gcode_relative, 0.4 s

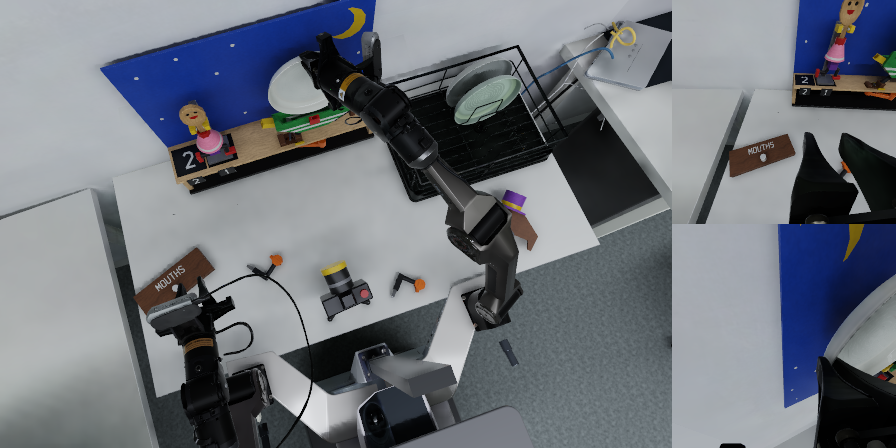R 527 -37 415, 87 35 -35, -37 -1 -93, 4. L 215 307 266, 89 5 -45, 5 -100 -1, 31. Camera 23 72 1080, 26 -8 -96, -32 -95 0

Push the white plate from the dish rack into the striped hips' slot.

T1 G91 G1 X-1.0 Y1.5 Z-7.6 A0.2 B0.0 C0.2 S0.0
T2 G91 G1 X0.0 Y0.0 Z0.0 A0.0 B0.0 C0.0 S31.5
